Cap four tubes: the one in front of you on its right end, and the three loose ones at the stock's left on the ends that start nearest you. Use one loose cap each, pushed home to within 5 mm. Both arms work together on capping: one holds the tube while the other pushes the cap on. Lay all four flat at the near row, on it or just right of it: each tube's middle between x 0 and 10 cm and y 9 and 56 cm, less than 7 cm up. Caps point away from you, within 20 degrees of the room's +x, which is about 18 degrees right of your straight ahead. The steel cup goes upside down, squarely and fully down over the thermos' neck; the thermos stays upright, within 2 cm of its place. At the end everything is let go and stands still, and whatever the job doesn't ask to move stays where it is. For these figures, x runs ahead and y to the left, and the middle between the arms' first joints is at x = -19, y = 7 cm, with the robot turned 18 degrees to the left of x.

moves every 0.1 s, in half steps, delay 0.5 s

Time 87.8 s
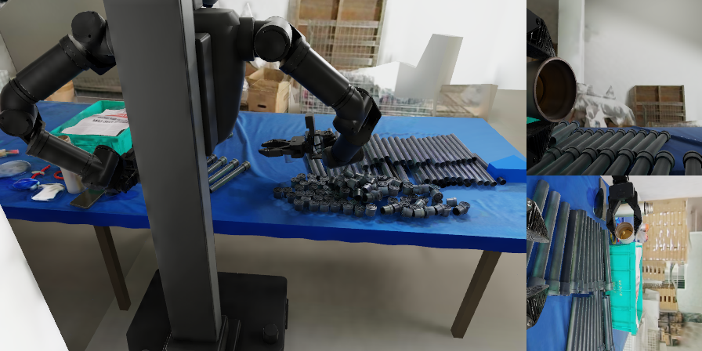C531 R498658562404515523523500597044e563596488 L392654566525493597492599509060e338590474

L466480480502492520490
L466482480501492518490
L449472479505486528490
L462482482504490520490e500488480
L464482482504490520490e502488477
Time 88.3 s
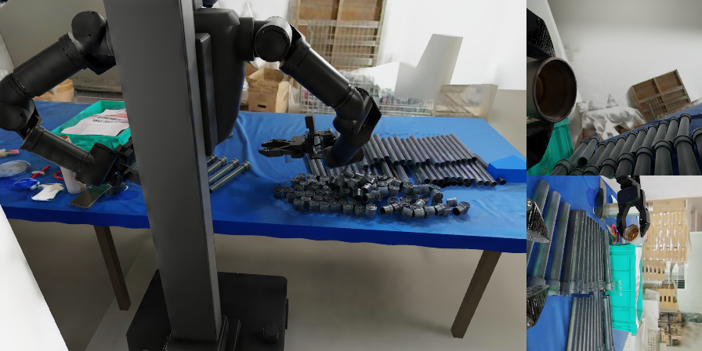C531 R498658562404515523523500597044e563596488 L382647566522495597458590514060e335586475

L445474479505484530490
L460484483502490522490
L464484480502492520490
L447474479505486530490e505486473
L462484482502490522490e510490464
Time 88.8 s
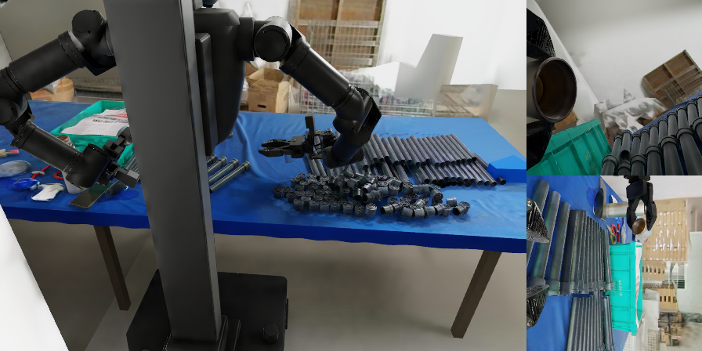C531 R498658562404515523523500597044e563596488 L371641562512494599439578512060e334582472

L454484480502488522490
L443472478505484530490
L460484483504490522490
L462486482502490522490e514490463
L447474477505486528490e521486447
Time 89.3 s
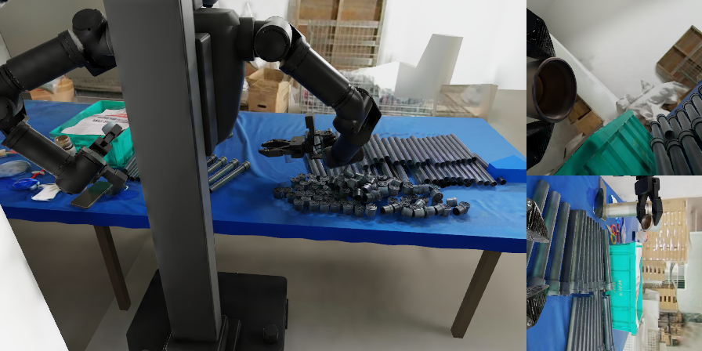C531 R498658562404515523523500597044e563596488 L362636557505493600425565508060e334580468

L449482479504488522490
L450482483504488524490
L443476480506484531490
L454486482502488522490e533494449
L450494481502486522490e543504447
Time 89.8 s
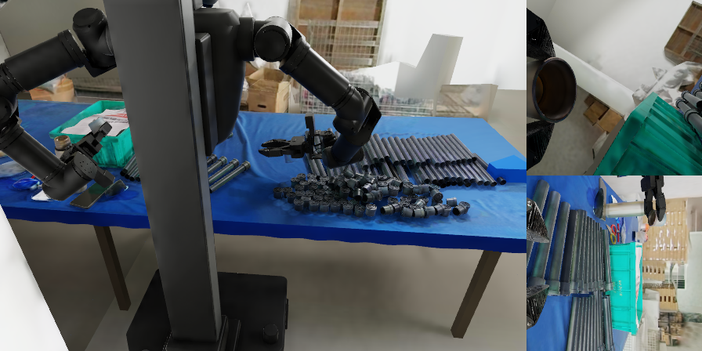C531 R498658562404515523523500597044e563596488 L351630553496489599412547502060e336578462

L437490477505482528490
L446496481504486522490
L457500485503490518490e540520476
L463502486503492518490e548526473
L457500485505488517490
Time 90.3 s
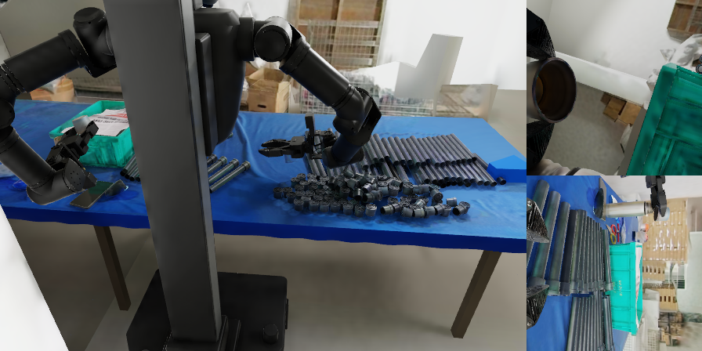C531 R498658562404515523523500597044e563596488 L340626549489484598404528494060e343578453

L466500490504490513490
L479500494502494510490
L484500493501496508490e534516486
L484500493501496508490e542518482
L478498492503492508490
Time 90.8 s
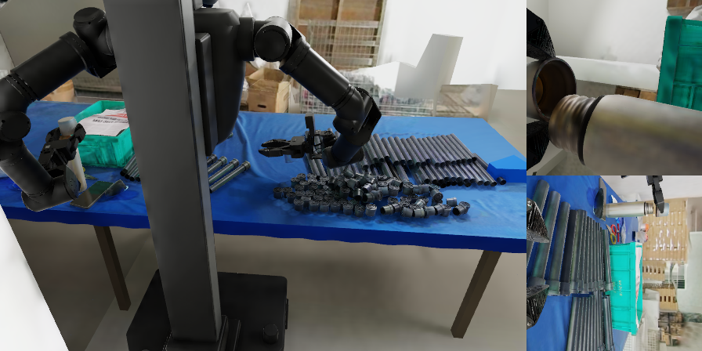C531 R498658562404515523523500597044e563596488 L329626544483478596402511485060e352582446

L481498495501494508490
L485500495501496508490
L487500496e531516492
L494500499e529512491
L491494497
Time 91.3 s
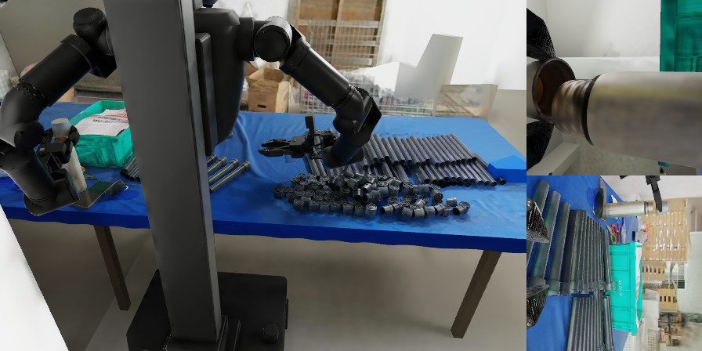C531 R498658562404515523523500597044e563596488 L325626543481475595402503481060e359587444

L498496500
hold
hold
hold
hold
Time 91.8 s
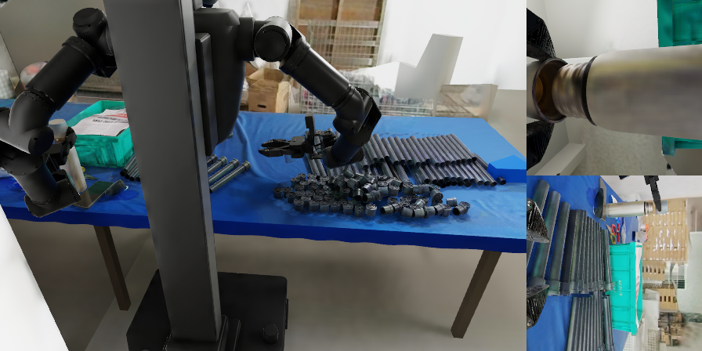C531 R498658562404515523523500597044e563596488 L323626542481475595402500480060e363589444

L500510500
L502520502
L502532502
L502536500
L500524500e524522508
L500520500e525520506
L495518497
L498520498
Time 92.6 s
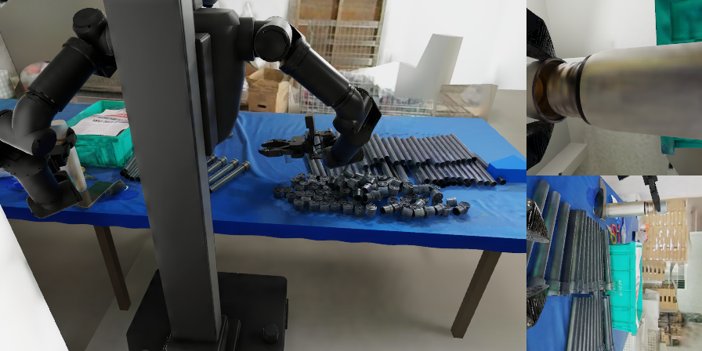C531 R498658562404515523523500597044e563596488 L323629543481474595402500480060e364592446

L500518500
L500516500
L500516500
L502518500
L502516500
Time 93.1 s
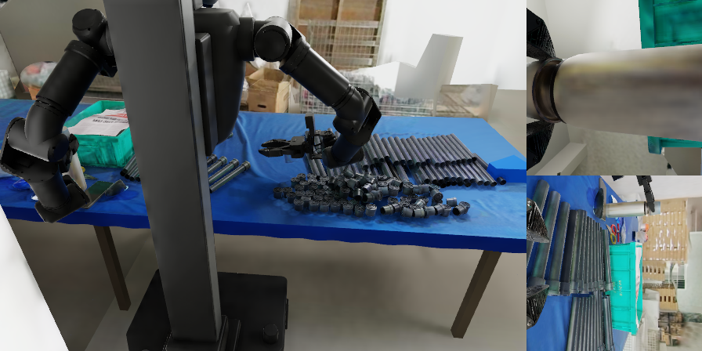C531 R498658562404515523523500597044e563596488 L323634542480474595402500480060e368597449

L500510498
L500506498
L500506498
L500506498
L502506498
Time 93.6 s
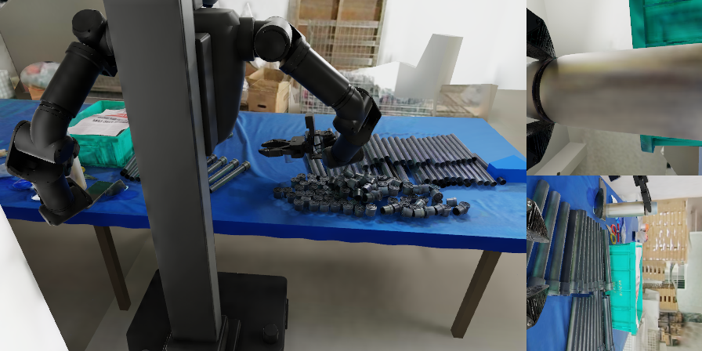C531 R498658562404515523523500597044e563596488 L323637543480473594402500480060e369599451

L502506498
L500506498
L500506500
L500506500498500498526
L500504498498500498526
L502502498498500500523
L502496500500500502512
L504494487
L505492473
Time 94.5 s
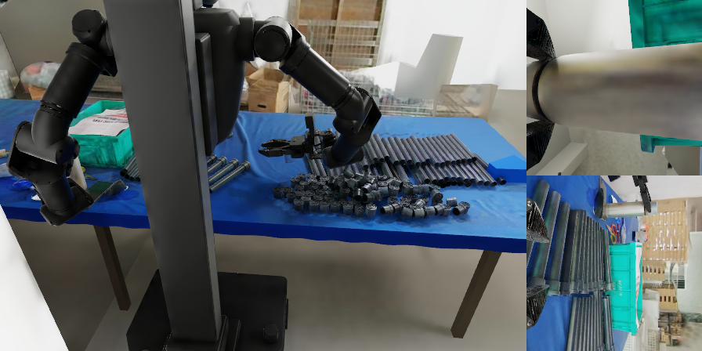C531 R498658562404515523523500597044e563596488 L323638542480474594402500479067e369600451

L507492462
L508492464
L506494468
L506494475
L505494483e516496487
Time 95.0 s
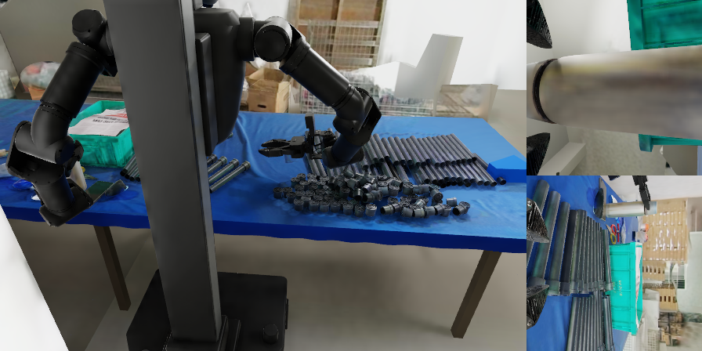C531 R498658562404515523523500597044e563596488 L324637539480474595402500479086e370599450

L503494485e516496489
L499494484
L499494484
L501494486
L501494486
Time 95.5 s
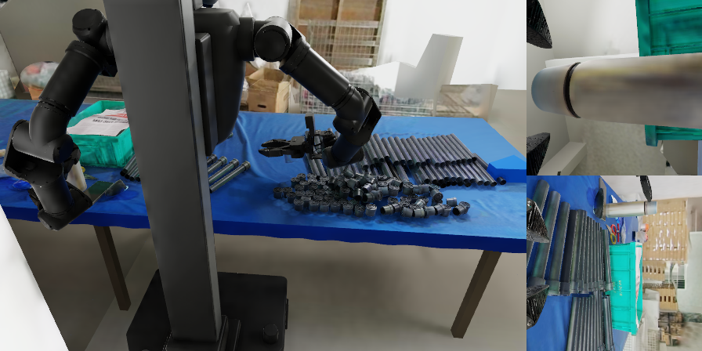C531 R498658562404515523523500597044e563596488 L325636533480475595402500480086e371596446

L501496492
L500496498
hold
hold
hold
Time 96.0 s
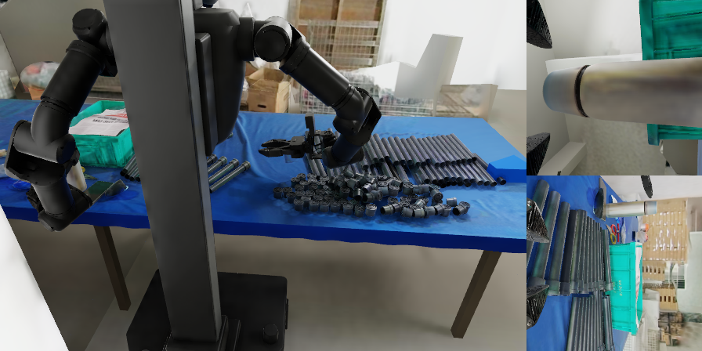C531 R498658562404515523523500597044e563596488 L326636529480475595402500480086e373596445

hold
hold
hold
hold
hold
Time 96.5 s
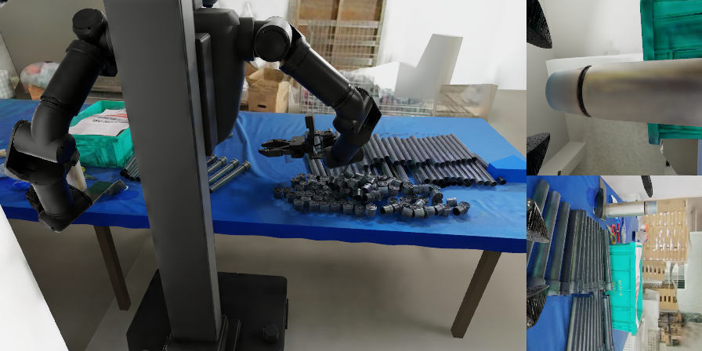C531 R498658562404515523523500597044e563596488 L326635529480475595402500480086e374595444

hold
hold
hold
hold
hold
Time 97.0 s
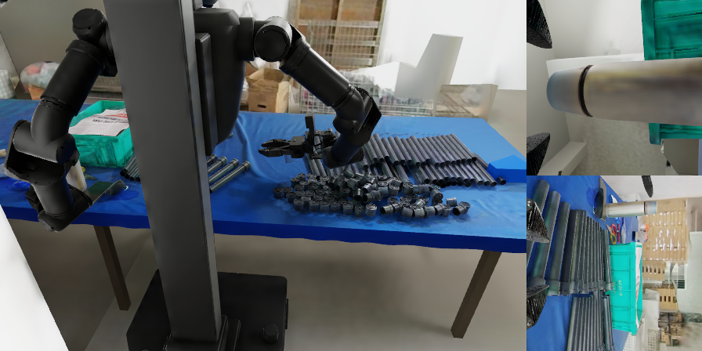C531 R498658562404515523523500597044e563596488 L326635529480474595402500479086e374595444

hold
hold
hold
hold
hold
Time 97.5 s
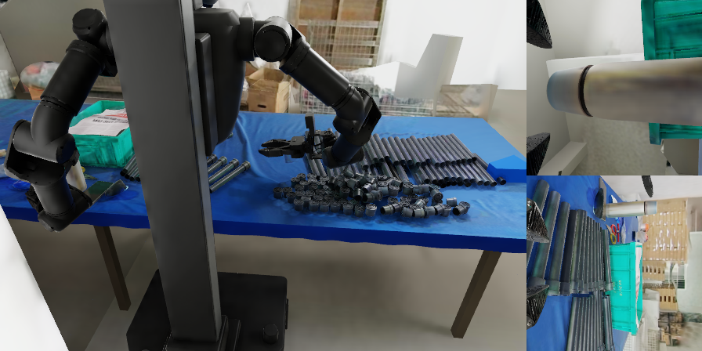C531 R498658562404515523523500597044e563596488 L326635529480474595402500479086e374595444

done
